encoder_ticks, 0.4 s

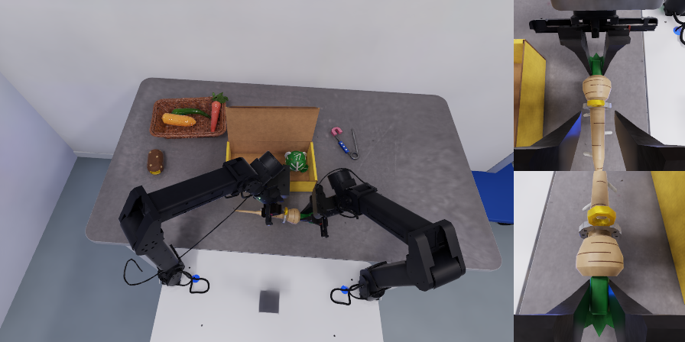R joints 23 80 41 -33 -38 -63, 203 -99 59, -4 65 -76, 100 4 -2, 19. L joints -52 90 71 -45 18 35, 200 -17 138, 0 -52 -85, -100 -2 1, 35. Camera -160 45 957, 50 2 -86, 7 -100 2
2312,2957,2517,1675,1618,1336,19,1462,3077,2861,1531,2258,2445,35

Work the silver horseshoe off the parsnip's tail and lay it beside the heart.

2313,2954,2517,1675,1613,1335,0,1471,3069,2826,1576,2280,2433,36
